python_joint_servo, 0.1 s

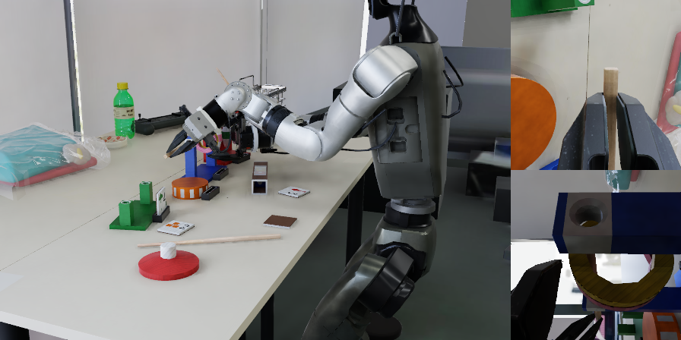R joints -39 -14 -14 43 88 43 13, 427 -79 76, 82 57 -1, 0 -1 -100, 67. L joints -49 -8 0 16 -63 -25 73, 421 120 97, 70 30 -65, 67 5 74, 7. Camera -159 1178 400, 34 -90 -27, -93 -35 0
right.servo_j([-0.673, -0.238, -0.238, 0.750, 1.527, 0.751, 0.229])
right.gripper.move(0.067)
left.servo_j([-0.858, -0.141, -0.007, 0.273, -1.095, -0.428, 1.268])
left.gripper.move(0.007)

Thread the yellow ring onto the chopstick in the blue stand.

right.servo_j([-0.611, -0.245, -0.263, 0.660, 1.569, 0.786, 0.184])
right.gripper.move(0.068)
left.servo_j([-0.868, -0.161, -0.016, 0.298, -1.083, -0.446, 1.258])
left.gripper.move(0.000)
